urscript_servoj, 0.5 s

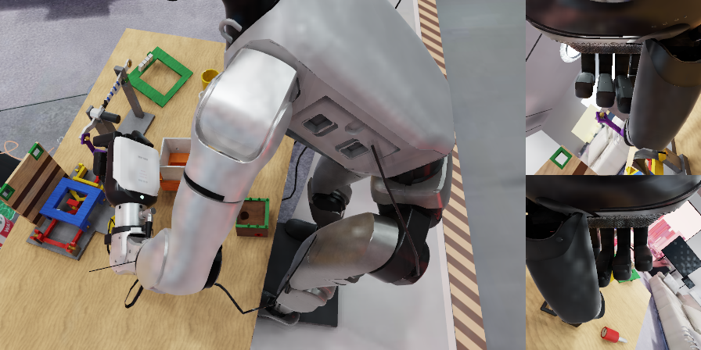R joints 6 -60 59 0 -31 81 -92, 44 -272 228, 39 -44 -81, 79 60 6, 32, tips 6 92 209, -10 171 199, -14 79 131, -32 79 122, -51 87 115. L joints -63 45 -58 38 90 27 73, 297 28 264, 57 -35 -74, 19 94 -30, 27, tips -57 -97 195, -70 -169 185, -50 -79 119, -66 -78 108, -83 -83 96. Camera -54 359 879, 8 -48 -87, -99 -17 0
servoj([0.0982, -1.0556, 1.0364, 0.0006, -0.5394, 1.4151, -1.5980]) # right
rq_move(177) # right
set_thumb([0.006, 0.092, 0.209]) # right
set_index([-0.010, 0.171, 0.199]) # right
set_middle([-0.014, 0.079, 0.131]) # right
set_ring([-0.032, 0.079, 0.122]) # right
set_little([-0.051, 0.087, 0.115]) # right
servoj([-1.0949, 0.7767, -1.0196, 0.6581, 1.5623, 0.4688, 1.2802]) # left
rq_move(190) # left
set_thumb([-0.057, -0.097, 0.195]) # left
set_index([-0.070, -0.169, 0.185]) # left
set_middle([-0.050, -0.079, 0.119]) # left
set_ring([-0.066, -0.078, 0.108]) # left
set_little([-0.083, -0.083, 0.096]) # left

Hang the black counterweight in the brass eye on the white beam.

servoj([0.1682, -0.9455, 0.9665, 0.1845, -0.7322, 1.3185, -1.5079]) # right
rq_move(158) # right
set_index([-0.010, 0.170, 0.199]) # right
rq_move(172) # left
set_thumb([-0.057, -0.098, 0.195]) # left
